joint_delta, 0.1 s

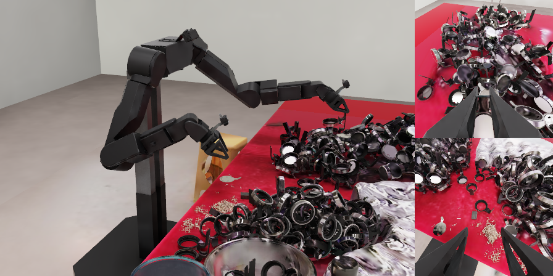R joints 9 24 -10 -128 -35 11 71, 449 -251 209, 69 27 -67, 36 -93 0, 60. L joints 50 -19 -2 46 11 9 -46, 807 436 219, 73 29 -62, 36 -93 -2, 21. Torso joints 60. Base. Camera 951 -1727 835, -34 88 -34, 93 36 0

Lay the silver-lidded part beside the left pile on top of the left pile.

L499502500492500499509479 B500500500
